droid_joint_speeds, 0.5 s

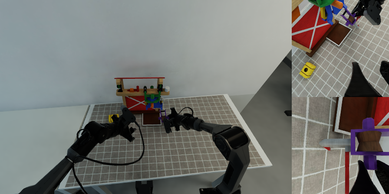R joints 23 107 -58 -17 -1 -67, 436 -142 77, 68 26 -69, 66 21 72, 17. L joints -34 70 -66 -6 50 19, 276 94 256, 48 -44 -76, -79 -59 -15, 38. Camera -101 43 889, 67 -4 -75, -6 -100 0

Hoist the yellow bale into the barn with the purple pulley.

[0.22, -0.22, 0.35, -0.34, -0.67, -0.43, 1.00, -0.01, -0.01, 0.02, 0.02, -0.03, -0.02, 0.62]
